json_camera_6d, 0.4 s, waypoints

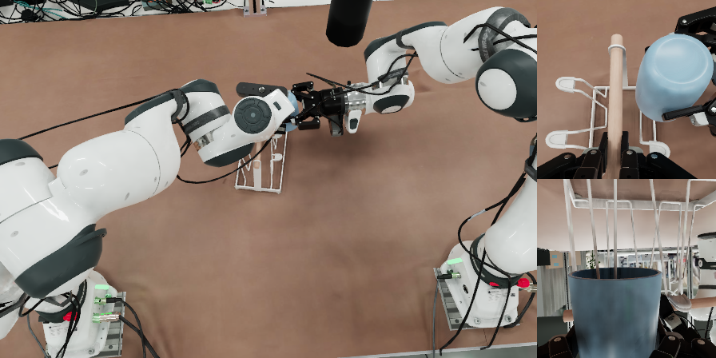R 34 -194 1143, -99 12 4, 10 90 -42, 72. L -19 -136 1124, 3 -6 100, 99 11 -3, 16. Camera 1153, -1 -39 -92
{"right": {"position": [0.034, -0.194, 1.143], "rotation": [0.086, 0.408, 0.909, 0.095, 0.905, -0.416], "gripper": 0.072}, "left": {"position": [-0.019, -0.136, 1.124], "rotation": [0.111, -0.992, -0.059, 0.993, 0.112, -0.028], "gripper": 0.016}}

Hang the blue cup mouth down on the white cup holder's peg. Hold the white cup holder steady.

{"right": {"position": [0.030, -0.187, 1.184], "rotation": [0.050, 0.405, 0.913, 0.095, 0.908, -0.408], "gripper": 0.032}, "left": {"position": [-0.019, -0.138, 1.113], "rotation": [0.112, -0.992, -0.062, 0.993, 0.113, -0.027], "gripper": 0.000}}
